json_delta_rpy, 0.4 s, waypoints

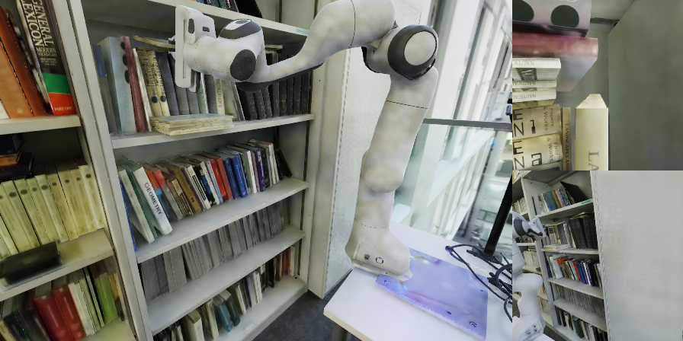R 493 403 691, 97 9 24, -24 0 97, 10. Camera -205 783 573, 66 -68 -33, -72 -69 -1

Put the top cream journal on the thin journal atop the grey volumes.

{"arm": {"position": {"x": -2.6, "y": 1.7, "z": 18.3}, "rotation": {"roll": -1.3, "pitch": -1.5, "yaw": -0.5}, "grip": 0.00}}
